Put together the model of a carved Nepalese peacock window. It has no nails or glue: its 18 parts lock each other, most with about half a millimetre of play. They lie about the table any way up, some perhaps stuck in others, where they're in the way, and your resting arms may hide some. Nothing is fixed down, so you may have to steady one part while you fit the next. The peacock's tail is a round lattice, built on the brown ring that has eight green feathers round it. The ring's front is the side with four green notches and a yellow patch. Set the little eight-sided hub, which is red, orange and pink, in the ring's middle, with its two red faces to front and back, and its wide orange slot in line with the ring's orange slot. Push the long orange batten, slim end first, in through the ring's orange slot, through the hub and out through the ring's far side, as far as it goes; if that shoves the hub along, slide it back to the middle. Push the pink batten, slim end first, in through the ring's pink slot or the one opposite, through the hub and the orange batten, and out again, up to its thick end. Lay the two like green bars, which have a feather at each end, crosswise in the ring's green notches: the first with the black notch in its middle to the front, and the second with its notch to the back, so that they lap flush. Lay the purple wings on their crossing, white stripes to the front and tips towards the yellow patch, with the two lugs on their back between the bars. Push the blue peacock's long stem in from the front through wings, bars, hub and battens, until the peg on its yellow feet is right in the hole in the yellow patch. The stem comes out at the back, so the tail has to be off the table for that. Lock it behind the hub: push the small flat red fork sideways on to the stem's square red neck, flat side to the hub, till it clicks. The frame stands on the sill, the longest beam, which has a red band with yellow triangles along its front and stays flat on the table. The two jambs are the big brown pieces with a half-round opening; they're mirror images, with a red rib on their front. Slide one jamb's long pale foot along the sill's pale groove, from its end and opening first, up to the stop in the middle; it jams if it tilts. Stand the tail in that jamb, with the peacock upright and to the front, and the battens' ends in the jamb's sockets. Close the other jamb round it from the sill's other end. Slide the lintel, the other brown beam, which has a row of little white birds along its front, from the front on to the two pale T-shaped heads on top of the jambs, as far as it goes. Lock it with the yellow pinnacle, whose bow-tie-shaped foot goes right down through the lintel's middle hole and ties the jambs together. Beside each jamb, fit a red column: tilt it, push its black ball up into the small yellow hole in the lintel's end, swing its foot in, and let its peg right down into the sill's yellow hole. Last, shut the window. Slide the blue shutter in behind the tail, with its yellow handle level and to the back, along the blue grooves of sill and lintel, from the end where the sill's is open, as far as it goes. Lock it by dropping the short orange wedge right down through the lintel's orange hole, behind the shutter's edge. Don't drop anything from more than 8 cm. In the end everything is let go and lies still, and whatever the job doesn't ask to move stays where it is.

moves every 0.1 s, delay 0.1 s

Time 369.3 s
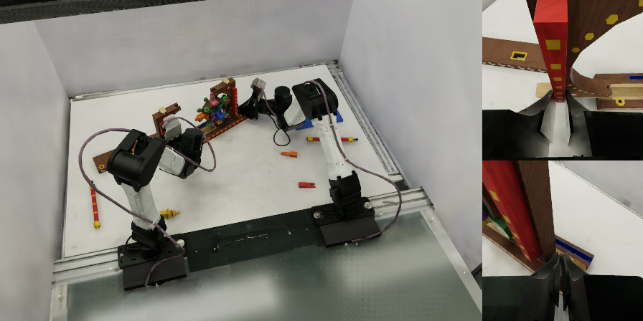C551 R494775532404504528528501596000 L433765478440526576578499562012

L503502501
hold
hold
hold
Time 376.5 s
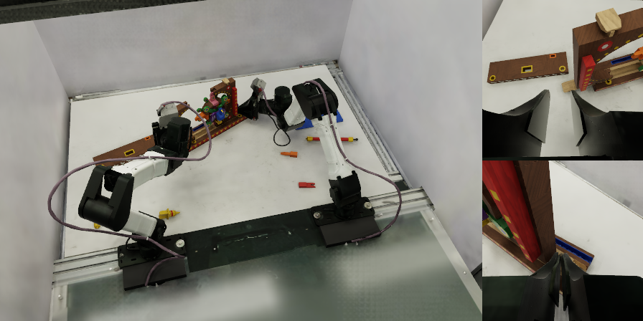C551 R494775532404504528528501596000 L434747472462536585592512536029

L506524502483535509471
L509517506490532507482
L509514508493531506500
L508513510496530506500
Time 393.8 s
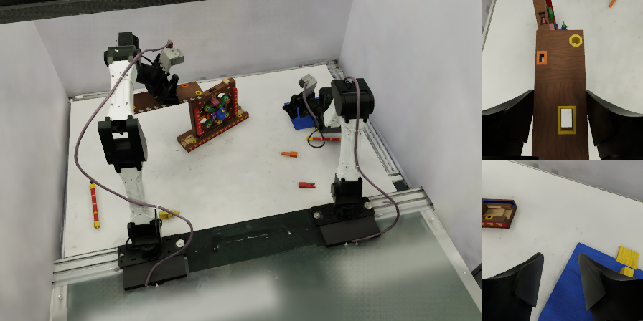C551 R545769535434518573574501567049 L454712487567563538548502412069

L570463518510486494490
L568479531511486492490
L565493538510486490490
R492491502500502500500 L558507546511486489490
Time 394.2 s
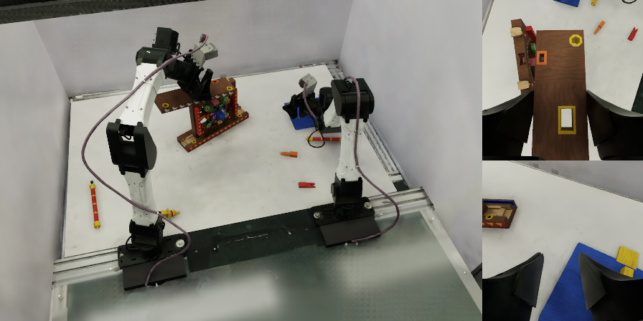C551 R545769535434518573574501567049 L475711487568562540552499414069

R485481504500503500500 L553515553511487489490
R470460503500507499500 L538523558511489490490
R457439502500509500500 L525525560512490492490
R451419496502512501500 L508514555513492494490
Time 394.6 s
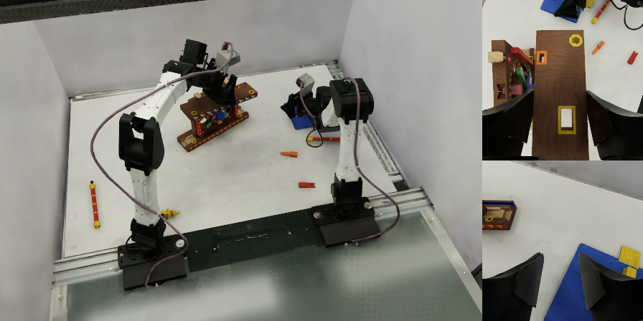C551 R541767535437521575576501565049 L491725495568559543557493418069

R454412493502515502500 L497500549514494495490
R468424489500517502500 L491487544515496495490
R478438485497518502500 L486483540515496496490
R490458487495516501500 L489479532514497496490
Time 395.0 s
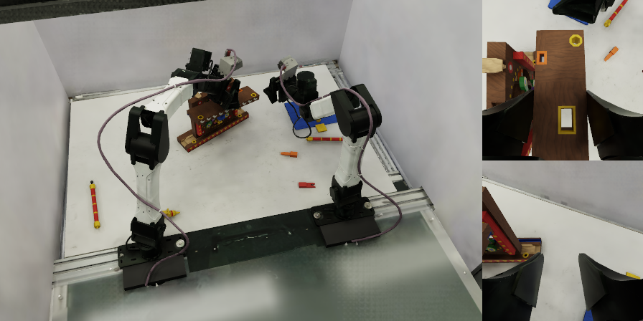C551 R525742530442515580581498559049 L492735504567558546561492421069

R496470489495513501500 L495477524513499497490
R500480495497510501500 L501475518513500497490
R501485499498507501500 L502475516512501497490
R499484501500504502500 L501476516512501497490
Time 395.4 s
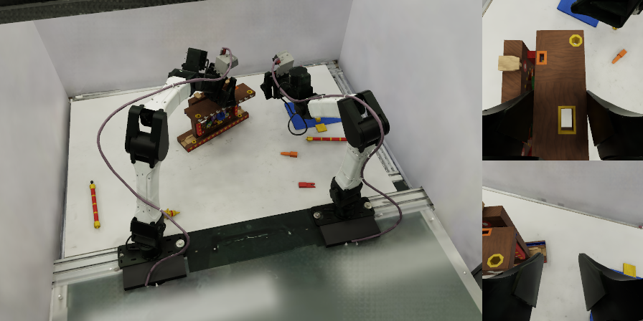C551 R523736526450519585586499551049 L490735507567556549563493422069

R497481502501503503500 L501476515511501498490
R495478502502502504500 L501478514511500498490
R495477502503501504500 L500480512509500498490
R495477501504501504500 L499482510508500499490
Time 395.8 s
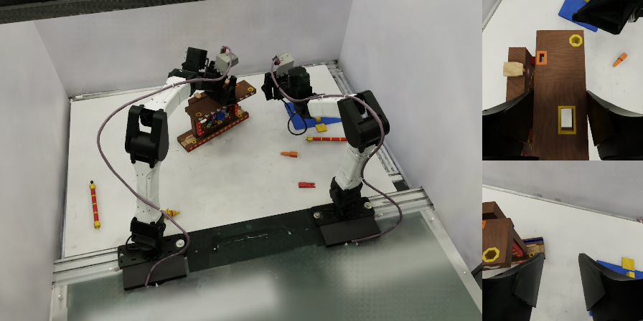C551 R524737527453522585588500548049 L490733509568553551562496422069

R497484500503500503500 L498486507505500499490
R498493500 L499489504503500500490
L500494501
R500503501
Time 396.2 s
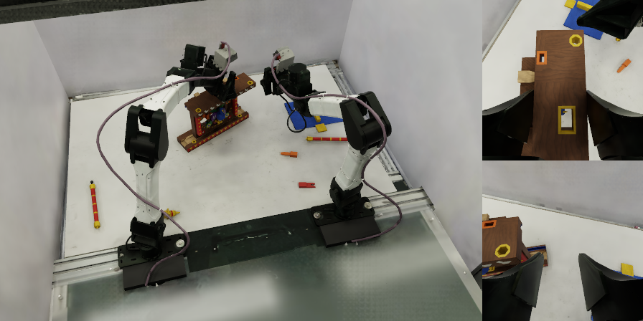C551 R523731527453517586588501548049 L490729512568549554562500421069

R500503501 L500503497
R500503501 L500504497
R500503500 L500504497
R500503500 L500504497
R500503500 L500504497
R500503500 L500504497
R500503500 L500503497
R500503500 L500503498
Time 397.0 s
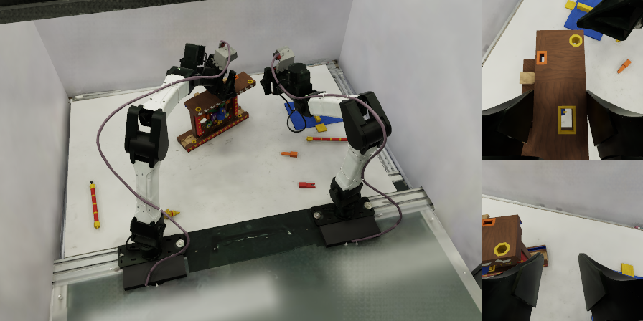C551 R523731527453517586588501548049 L490729512568549554562500421069

R499503500 L500502499
R499503500
R499503500
R500502500
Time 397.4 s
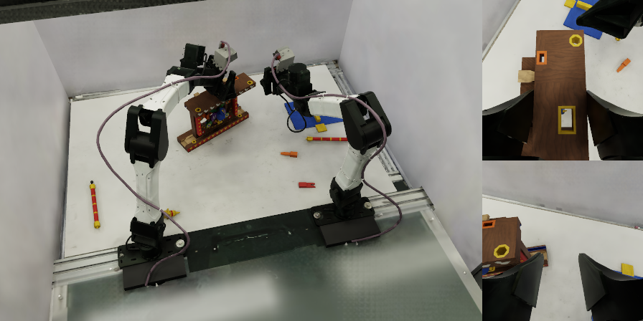C551 R523731527453517586588501548049 L490729511568550553562499421069

R500502500
R500502500 L498501503
R499502500 L495501506
L493501509
L491502512
L491502511
L491504510
